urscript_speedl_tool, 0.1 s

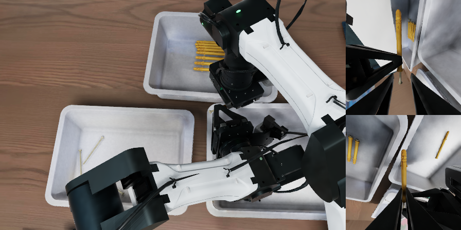R 53 713 317, -8 99 -14, 44 -9 -89, 7. L 27 713 291, -30 33 90, -9 93 -37, 34. Camera 873, -9 92 38, 100 10 0

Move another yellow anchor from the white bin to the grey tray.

speedl(in_tool([0.072, 0.018, -0.003, 0.00, 0.00, 0.00]), a=5) # right
rq_move(250) # right
speedl(in_tool([0.000, 0.000, 0.000, 0.00, 0.00, 0.00]), a=5) # left
rq_move(160) # left
